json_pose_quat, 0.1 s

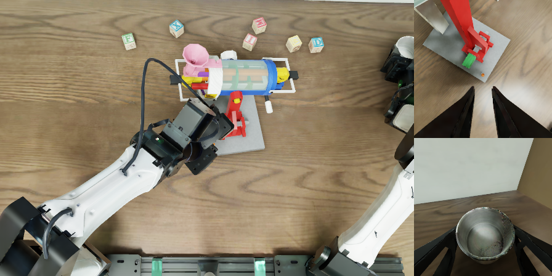R 558 -544 58, 93 -26 -25, -27 -96 2, 78. L 274 9 93, 32 -38 -87, -77 -64 0, 30. Camera 40 33 856, 32 -3 -95, 0 -100 4
{"right": {"position": [0.558, -0.544, 0.058], "rotation": [0.090, 0.783, -0.102, 0.607], "gripper": 0.078}, "left": {"position": [0.274, 0.009, 0.093], "rotation": [0.108, 0.877, -0.408, 0.231], "gripper": 0.030}}

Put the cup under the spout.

{"right": {"position": [0.541, -0.468, 0.069], "rotation": [0.017, 0.795, 0.071, 0.602], "gripper": 0.072}}
